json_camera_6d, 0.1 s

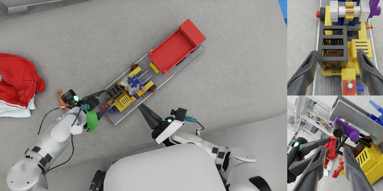R 3 36 905, -65 -75 5, 36 -26 90, 19. L -110 8 912, 67 -51 54, 64 77 -6, 41. Camera 1023, 1 -9 -100
{"right": {"position": [0.003, 0.036, 0.905], "rotation": [0.664, -0.604, -0.441, 0.362, -0.257, 0.896], "gripper": 0.019}, "left": {"position": [-0.110, 0.008, 0.912], "rotation": [0.384, -0.386, -0.839, 0.637, 0.768, -0.062], "gripper": 0.041}}

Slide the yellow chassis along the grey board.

{"right": {"position": [0.003, 0.036, 0.905], "rotation": [0.663, -0.604, -0.442, 0.363, -0.257, 0.896], "gripper": 0.020}, "left": {"position": [-0.117, 0.018, 0.908], "rotation": [0.382, -0.392, -0.837, 0.640, 0.765, -0.066], "gripper": 0.041}}
